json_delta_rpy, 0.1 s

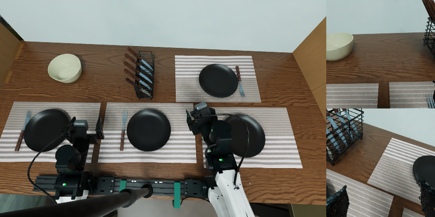R 297 -178 192, 89 31 -33, 39 -90 20, 66. L 243 258 172, 98 5 -17, 4 -100 -7, 92. Camera 22 -50 861, 38 0 -92, 3 -100 1

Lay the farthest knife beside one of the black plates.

{"right": {"position": {"x": 10.1, "y": 8.7, "z": 0.9}, "rotation": {"roll": -0.1, "pitch": 0.9, "yaw": 2.0}, "grip": 0.61}}
